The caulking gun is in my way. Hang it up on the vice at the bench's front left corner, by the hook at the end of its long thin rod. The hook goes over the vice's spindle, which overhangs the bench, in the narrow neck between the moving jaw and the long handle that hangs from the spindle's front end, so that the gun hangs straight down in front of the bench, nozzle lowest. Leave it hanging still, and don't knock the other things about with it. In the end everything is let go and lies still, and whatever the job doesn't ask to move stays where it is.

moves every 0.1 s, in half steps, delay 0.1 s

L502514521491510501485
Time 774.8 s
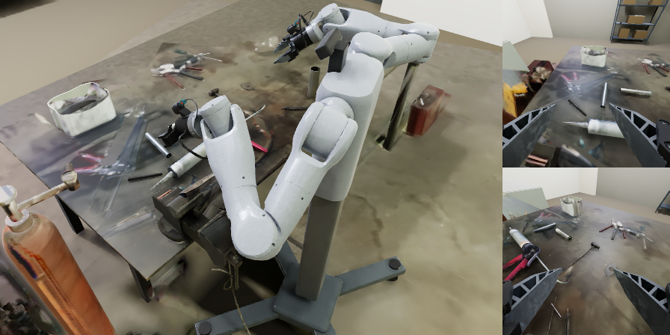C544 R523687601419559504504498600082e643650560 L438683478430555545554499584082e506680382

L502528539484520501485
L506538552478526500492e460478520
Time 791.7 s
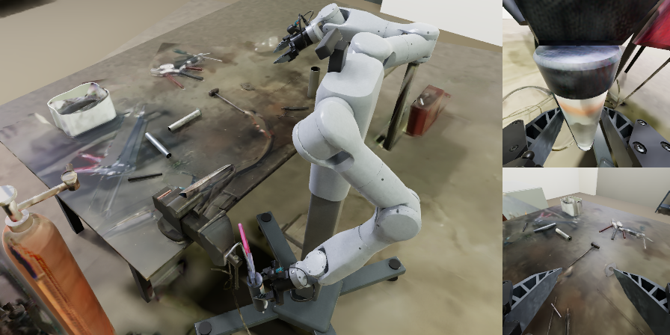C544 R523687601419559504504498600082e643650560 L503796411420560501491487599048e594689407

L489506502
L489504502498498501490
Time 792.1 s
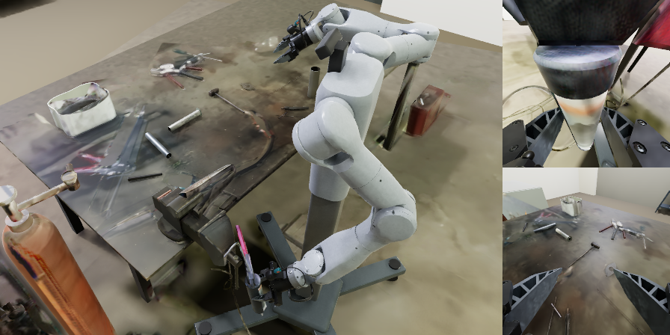C544 R523687601419559504504498600082e643650560 L502799411421561497489490599048e592691409

L492504503
L493496504
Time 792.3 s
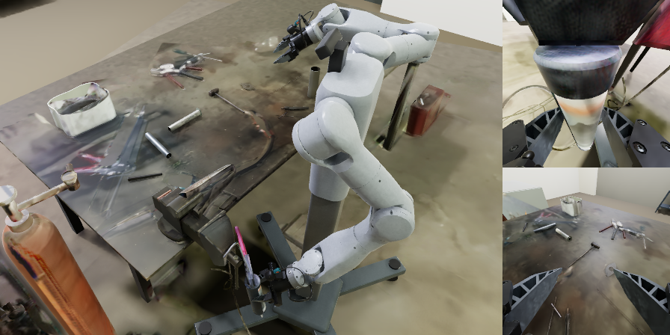C544 R523687601419559504504498600082e643650560 L502800411421561496488491599048e592692409

L495494503
L496492501
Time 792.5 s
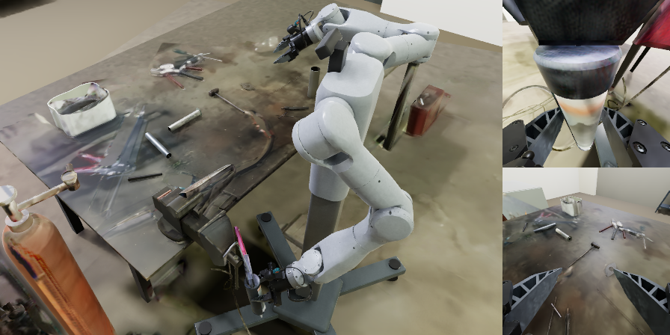C544 R523687601419559504504498600082e643650560 L502800411421561496488491599048e592692409

L496492501
L496492501
L498494501
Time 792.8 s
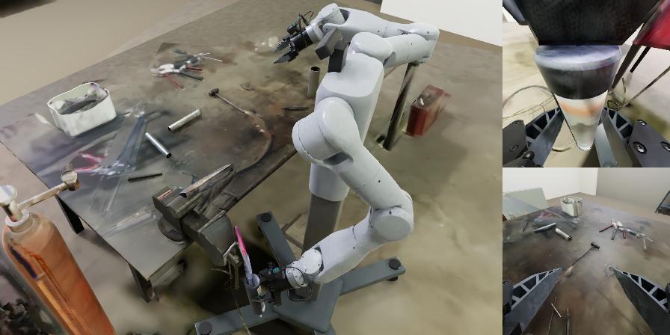C544 R523687601419559504504498600082e643650560 L501800411420560496488491599048e592692409

hold
hold
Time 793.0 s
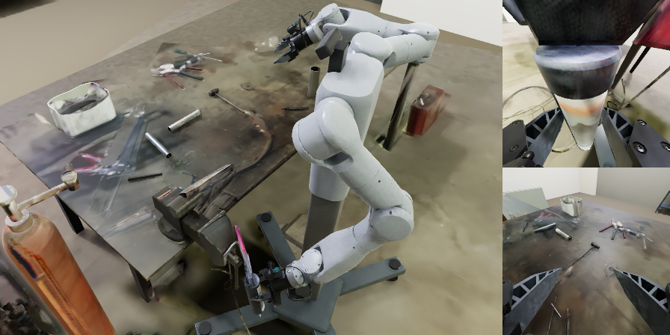C544 R523687601419559504504498600082e643650560 L501799411420560496488491599048e592692409

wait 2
L493514497
L486526493497500502490
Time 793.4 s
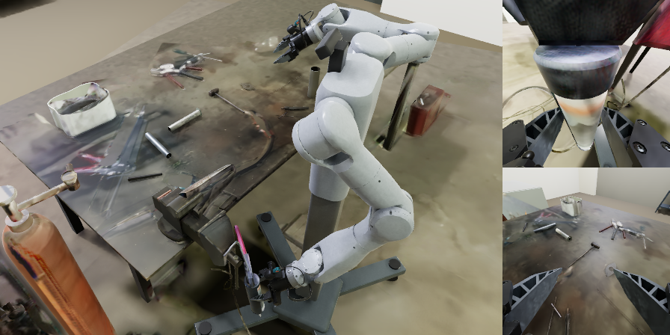C544 R523687601419559504504498600082e643650560 L501800411420560496488491599048e591693409

L479536490495500503490
L475542488496500505490
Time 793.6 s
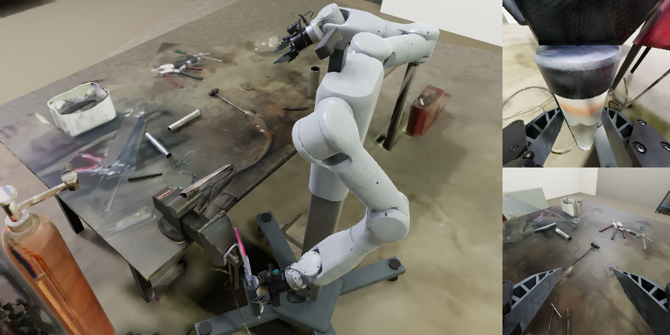C544 R523687601419559504504498600082e643650560 L499803411419559495488492599048e588695410

L473544477493500507490
L469542472490500507490
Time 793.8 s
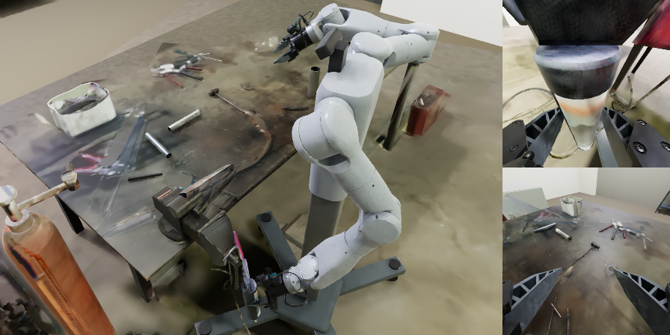C544 R523687601419559504504498600082e643650560 L497808409418556494488494599048e583699411

L467532465488500508490
L467518465488500511490
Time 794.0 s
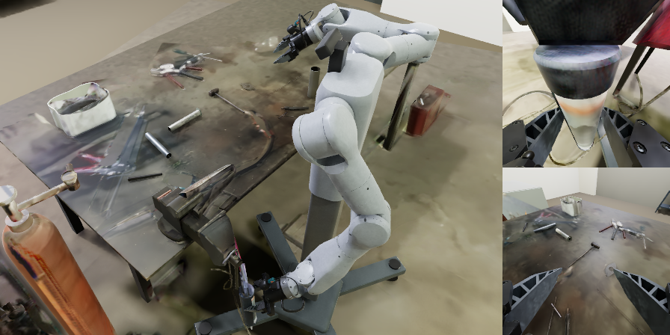C544 R523687601419559504504498600082e643650560 L494811406416554492489497599048e578703411

L475510473490500507490
L480508477493500504490
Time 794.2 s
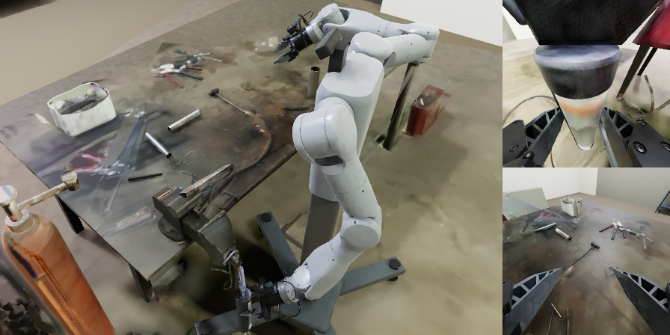C544 R523687601419559504504498600082e643650560 L491812403414551490489500599048e574705411

L480504477494500506490
L480504477493498504490
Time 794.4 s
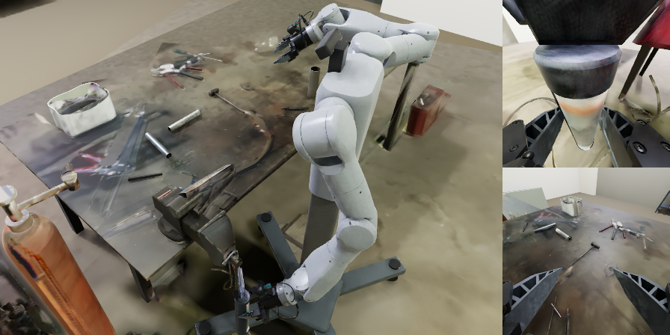C544 R523687601419559504504498600082e643650560 L490812401413549489489502599048e571706411

L484502484495498503490
L488502486495500503490
